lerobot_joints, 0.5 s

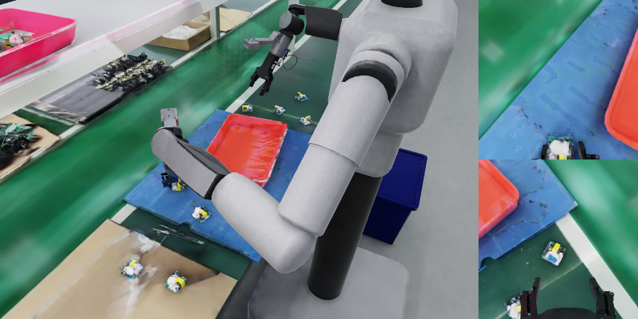R joints 13 57 -15 -92 7 39 64, 442 -307 75, 29 40 -87, 81 -58 0, 70. L joints -12 47 23 -100 -8 51 -49, 436 224 29, 32 -38 -87, -77 -64 0, 45. Camera -49 784 715, 36 -68 -64, -89 -46 0
{"right_j1.pos": 13.3, "right_j2.pos": 56.9, "right_j3.pos": -14.9, "right_j4.pos": -92.1, "right_j5.pos": 6.8, "right_j6.pos": 38.8, "right_j7.pos": 64.5, "right_grip.pos": 100, "left_j1.pos": -11.7, "left_j2.pos": 46.9, "left_j3.pos": 22.9, "left_j4.pos": -99.7, "left_j5.pos": -7.8, "left_j6.pos": 50.5, "left_j7.pos": -48.8, "left_grip.pos": 64}

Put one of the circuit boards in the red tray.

{"right_j1.pos": 13.3, "right_j2.pos": 56.9, "right_j3.pos": -14.9, "right_j4.pos": -92.1, "right_j5.pos": 6.8, "right_j6.pos": 38.8, "right_j7.pos": 64.5, "right_grip.pos": 100, "left_j1.pos": -11.5, "left_j2.pos": 47.3, "left_j3.pos": 22.4, "left_j4.pos": -100.6, "left_j5.pos": -8.0, "left_j6.pos": 50.5, "left_j7.pos": -49.2, "left_grip.pos": 37}
